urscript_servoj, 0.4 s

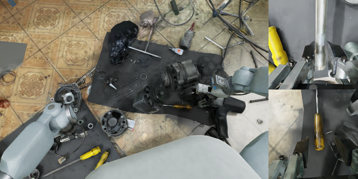R joints 0 19 -94 82 46 9 -30, 287 -341 89, 9 51 -86, 91 -39 -13, 45. L joints 37 -44 34 -89 -158 -38 -65, 308 235 50, -13 -1 -99, 99 -1 -13, 19. Camera 100 13 1183, 29 -9 -95, -31 -95 0
servoj([-0.0066, 0.3282, -1.6328, 1.4350, 0.8046, 0.1501, -0.5149]) # right
rq_move(143) # right
servoj([0.6490, -0.7693, 0.5948, -1.5456, -2.7501, -0.6565, -1.1416]) # left
rq_move(208) # left

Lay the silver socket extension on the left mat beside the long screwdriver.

servoj([0.7431, -0.8380, 0.4863, -1.4647, -2.6430, -0.5993, -1.1636]) # left
rq_move(255) # left
